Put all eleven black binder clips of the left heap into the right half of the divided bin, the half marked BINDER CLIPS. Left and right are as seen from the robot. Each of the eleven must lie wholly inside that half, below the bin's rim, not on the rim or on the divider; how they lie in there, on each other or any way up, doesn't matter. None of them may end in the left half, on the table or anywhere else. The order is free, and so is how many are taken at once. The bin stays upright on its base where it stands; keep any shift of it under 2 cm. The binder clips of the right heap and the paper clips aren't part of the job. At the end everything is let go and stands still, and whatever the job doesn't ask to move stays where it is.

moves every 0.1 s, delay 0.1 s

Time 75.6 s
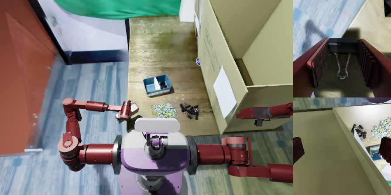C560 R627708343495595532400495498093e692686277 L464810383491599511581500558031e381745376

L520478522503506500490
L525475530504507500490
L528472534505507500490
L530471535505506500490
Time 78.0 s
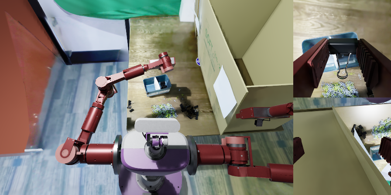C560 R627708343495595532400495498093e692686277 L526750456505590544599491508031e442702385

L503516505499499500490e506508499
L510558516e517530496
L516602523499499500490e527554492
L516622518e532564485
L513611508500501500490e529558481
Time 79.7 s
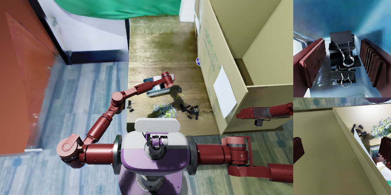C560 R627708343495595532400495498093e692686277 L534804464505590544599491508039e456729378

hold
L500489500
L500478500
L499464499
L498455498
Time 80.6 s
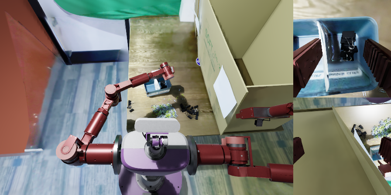C560 R627708343495595532400495498093e692686277 L527782458501594535597490522048e448716383

L470473473494492499500
L471474473
L470475472
L470474472
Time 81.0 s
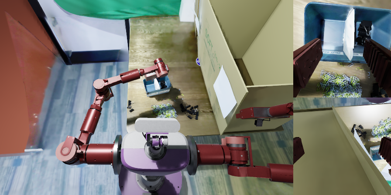C560 R627708343495595532400495498093e692686277 L514771445499596527594491532048e434710387

L482485485e476489503
L495496497e493493501
hold
hold
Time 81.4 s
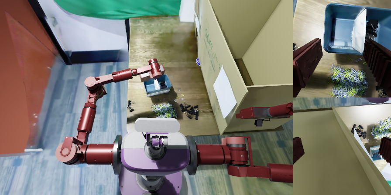C560 R627708343495595532400495498093e692686277 L508766440499596528594491532048e424708389

hold
L495506497499498500500e494504501
L481523488496495499500e479515502
L463543475492491497500e458529501
L449557461489488497500e443540497
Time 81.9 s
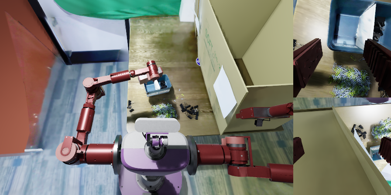C560 R627708343495595532400495498093e692686277 L503772436499597524592491538048e418712389

L441564449488486498500e436545490
L440562440488486498500e435545483
L445553438488487498500e440539479
L456539445490490499500e453530479
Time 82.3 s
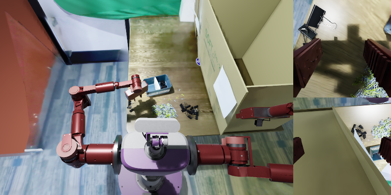C560 R627708343495595532400495498093e692686277 L480797414500600507582496557048e394728385

L473523465494494500500e472518486
L490509486498498500500e490507494
L498502497
hold
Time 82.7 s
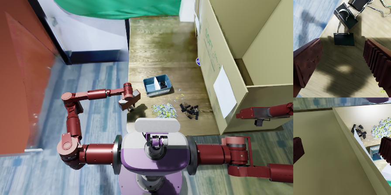C560 R627708343495595532400495498093e692686277 L470805402500600500578500563048e383736380

hold
hold
L501506500
L502512500
L501508500
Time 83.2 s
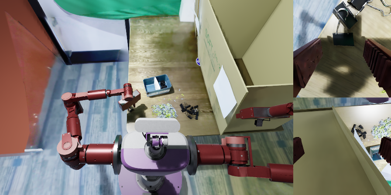C560 R627708343495595532400495498093e692686277 L470807402500600500578500563048e383736380

L500508500
L500512500
L500509499
L500506499
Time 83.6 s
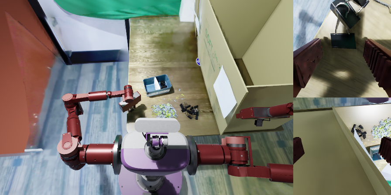C560 R627708343495595532400495498093e692686277 L471811401500600500578500563048e383738379

L500506500
L500507500
L500506501
L500505500
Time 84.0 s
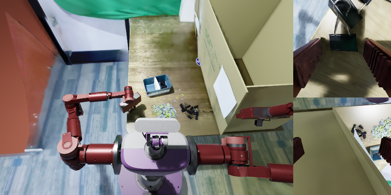C560 R627708343495595532400495498093e692686277 L471813401500600500578500563048e383739379

L500504500
L500503500500501500469
L500501500500501500469
L500500500500500500486
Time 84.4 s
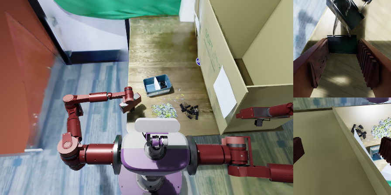C560 R627708343495595532400495498093e692686277 L471814401500600500578500562032e383740379

L500500500500500500486
L499500501500500500486
L500496501
L500492500
L503485502
L506480504
L516477512502504500490
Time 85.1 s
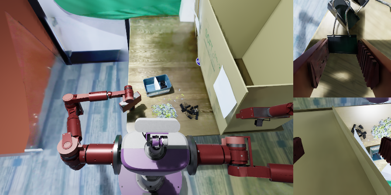C560 R627708343495595532400495498093e692686277 L471810402500600500578500562032e384738380

L523477519505508501490
L531475523506509501490
L535473525505509500490
L536472527506509500490
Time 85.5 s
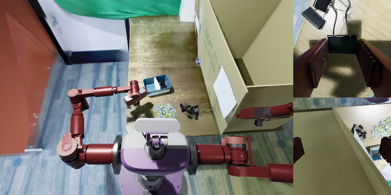C560 R627708343495595532400495498093e692686277 L482800410500600506584497553032e394731384

L536472527506509501490
L535472527506509501490
L536472527506509500490
L536472527506509500490
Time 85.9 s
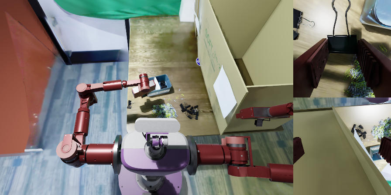C560 R627708343495595532400495498093e692686277 L497789422500599515591494541032e409722388

L536473527505509500490
L536473526505509501490
L535472526506509501490
L536472526506509500490
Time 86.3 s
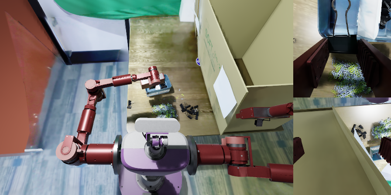C560 R627708343495595532400495498093e692686277 L512777433502597522596492527032e424714389

L536472527506509500490
L536472526506509500490
L536472526506509500490
L521484515503505500490
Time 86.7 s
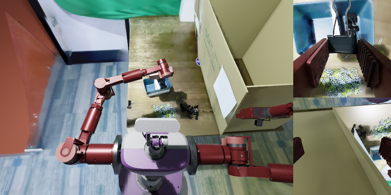C560 R627708343495595532400495498093e692686277 L527766445505595530599490513032e438707386

L506496503
hold
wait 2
L505526506e508514498
L514583515499499500490e523544492
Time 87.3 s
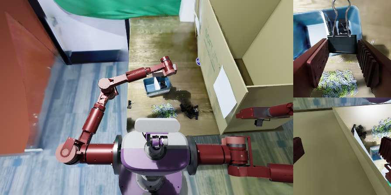C560 R627708343495595532400495498093e692686277 L531765447507595532599490510032e445707384

L519623514e534566483
L515602504500501501490e527555482
L506546498e511525491
L501509499
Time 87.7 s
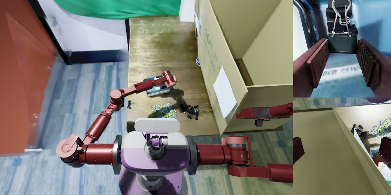C560 R627708343495595532400495498093e692686277 L536803451506595531599491510032e455725379

hold
hold
hold
L500500500500500500514
L500500500500500500507
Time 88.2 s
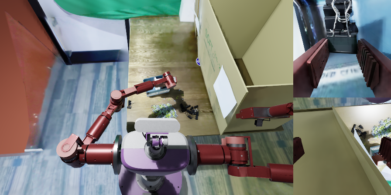C560 R627708343495595532400495498093e692686277 L537804451506595531599491510035e455726379

hold
hold
hold
hold
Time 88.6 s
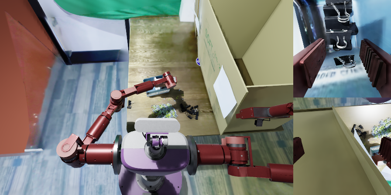C560 R627708343495595532400495498093e692686277 L537804451506595531599491510039e455726379

hold
L500489500
L500478500
L498464499494505502500
L497454497488510504500
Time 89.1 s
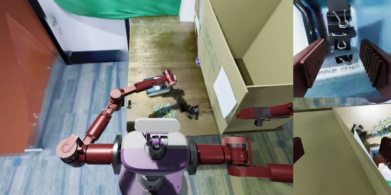C560 R627708343495595532400495498093e692686277 L536798451506595529599492508039e454722380

L486456492492507502511
L473459488496503502511e465456515
L465468482e448463518
L463472480
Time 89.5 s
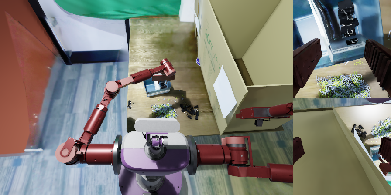C560 R627708343495595532400495498093e692686277 L529782446505598519600495500050e449704383

L462473480
L463473480
L479484489
L494495498
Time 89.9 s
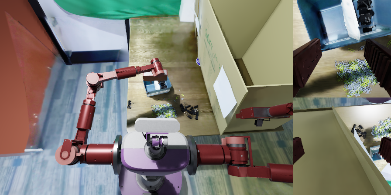C560 R627708343495595532400495498093e692686277 L514771438505598519600495500050e429693387

hold
hold
hold
L494504499e495502501
L479516495498502501500e481507503
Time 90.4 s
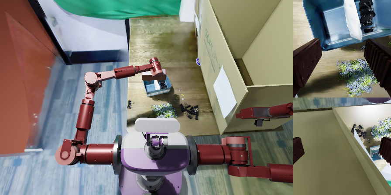C560 R627708343495595532400495498093e692686277 L513771438505598519600495500050e425693387

L459530489496503503500e464514505
L443542480494504504500e449521504
L434549470493506503500e438525500
L432550461492506502500e434527495
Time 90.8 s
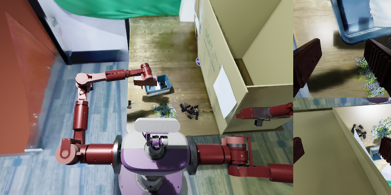C560 R627708343495595532400495498093e692686277 L495785431502599513600499494050e410699388

L435546455492506502500e437527490
L444539453493506501500e445524487
L458529459494504501500e457518487
L475517474496502500500e475511491
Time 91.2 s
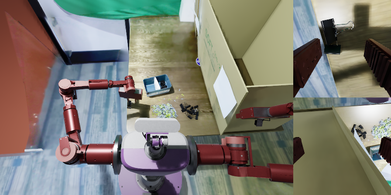C560 R627708343495595532400495498093e692686277 L470802413500600502599501486050e386709385

L490506490e489504496
L497501499
hold
hold
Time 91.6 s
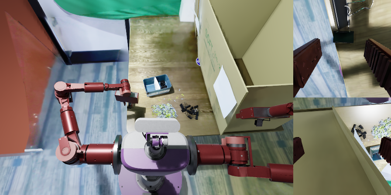C560 R627708343495595532400495498093e692686277 L465805409500600499599500485050e380712383

hold
L501506500
L500512501
L500514501
L500514501
L500511500
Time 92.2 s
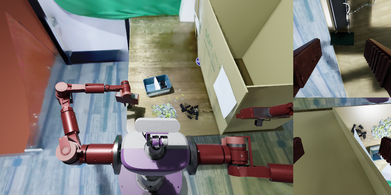C560 R627708343495595532400495498093e692686277 L466810408500600500599500484050e381713383

L500508500
L500506501
L500506500
L500505500
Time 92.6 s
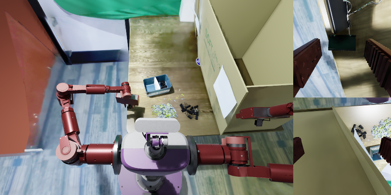C560 R627708343495595532400495498093e692686277 L466813408500600499599500484050e381715383

L500505500
L500503501500499500467
L500501501500499500467
L500500500500500500486
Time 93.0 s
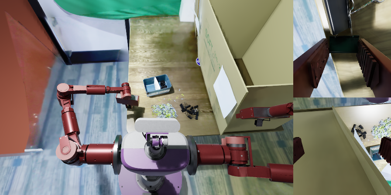C560 R627708343495595532400495498093e692686277 L466814409500600499599500484032e382716383

L500500500500500500486
L500500500500500500486
L500496500
L500492500
L503485502
L506479504
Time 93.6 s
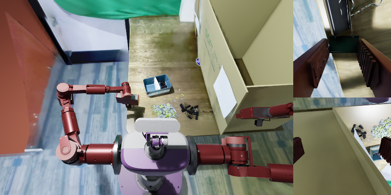C560 R627708343495595532400495498093e692686277 L466812409500600500599500485031e382715383

L516477511503498500490
L524477517506496499490
L532475521506496498490
L537473524506496498490
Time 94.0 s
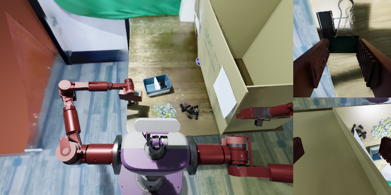C560 R627708343495595532400495498093e692686277 L474803414501600504599500488031e388710385

L539472525506496498490
L538472525506497498490
L538472525506496498490
L539472525506496498490
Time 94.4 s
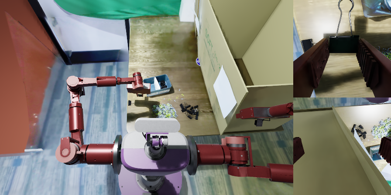C560 R627708343495595532400495498093e692686277 L490791425503599514600497494031e401704388

L538472524506496499490
L538472524506496499490
L539472524506496498490
L539472525506496498490
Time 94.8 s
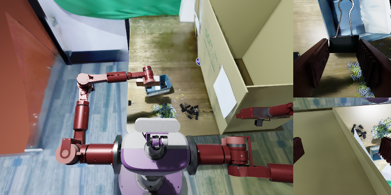C560 R627708343495595532400495498093e692686277 L506780435505597522600495500031e417698389

L538472525506496498490
L538472524506496498490
L539472524506496498490
L539472524506496498490
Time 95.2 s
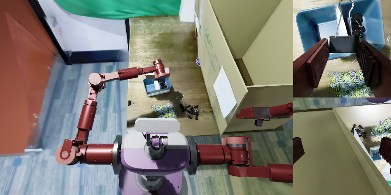C560 R627708343495595532400495498093e692686277 L521768446506595531599492506031e433694386

L522484513503497499490
L507496502
hold
hold
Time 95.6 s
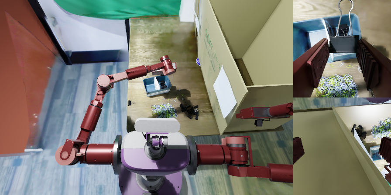C560 R627708343495595532400495498093e692686277 L530762450506594535599490509031e444694383

hold
L504527506e508516500
L513586515e525553498
L519628513e537579490
L516607502e532567486
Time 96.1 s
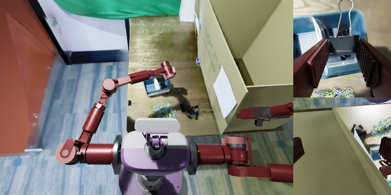C560 R627708343495595532400495498093e692686277 L533785455506593535599490510031e449704383

L508548496e516531491
L503510498
hold
hold
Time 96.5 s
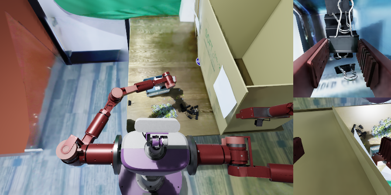C560 R627708343495595532400495498093e692686277 L536805455506594534599490510031e456719380

hold
hold
L500500500500500500514
L500500500500500500508
hold
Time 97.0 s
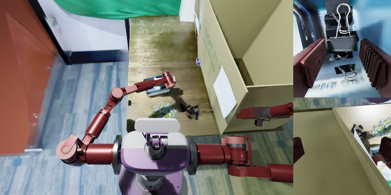C560 R627708343495595532400495498093e692686277 L536805455506594534599490510040e456719380

hold
hold
hold
hold
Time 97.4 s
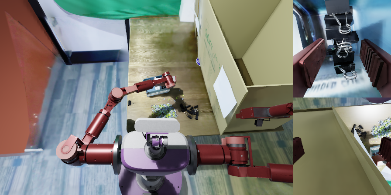C560 R627708343495595532400495498093e692686277 L536805455506594534599490510040e456719380

L500489500
L500478500
L499465500
L498457499
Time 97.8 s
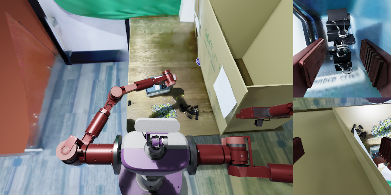C560 R627708343495595532400495498093e692686277 L536798455506594535599490510040e455715381

L487458494499492500518
L477464489498484499518
L470469485497482499506
L466472484497482499500
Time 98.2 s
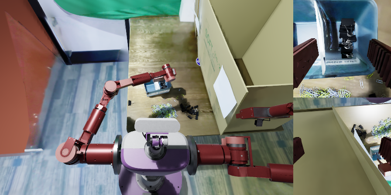C560 R627708343495595532400495498093e692686277 L529782451501594533596490525057e448705383

L465473483497481499500
L466473483497481499500
L466473483497482499500
L465473483498482499500
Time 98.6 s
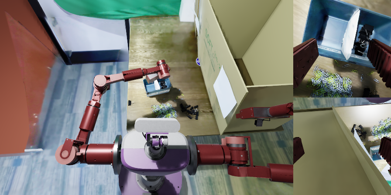C560 R627708343495595532400495498093e692686277 L515771444494596528585490552057e437696386

L480484490499490499500
L495496498
hold
hold
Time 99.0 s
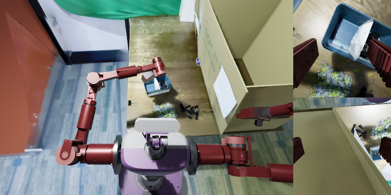C560 R627708343495595532400495498093e692686277 L508765441492596526577490563057e430692387

hold
L498502499500498500500e500499500
L494509497500495499500e496496500
L489519494499491499500e492492500
L480527492499486498500e488488499
L472534488498481498500e483485499
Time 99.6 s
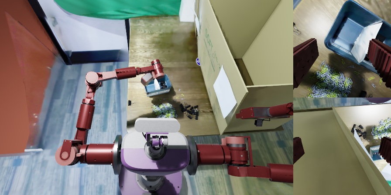C560 R627708343495595532400495498093e692686277 L504771439491597524570489570057e428690386

L463540485496478498500e481484498
L456543480495475498500e479483498
L450543477495472498500e478483497
L449541474495472498500e479484496
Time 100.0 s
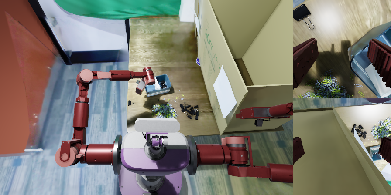C560 R627708343495595532400495498093e692686277 L488789431487598514541492591057e420683386

L451535473494473499500e481486496
L458528475495476499500e484489497
L468520480496481500500e487492497
L480511488497488500500e493495498
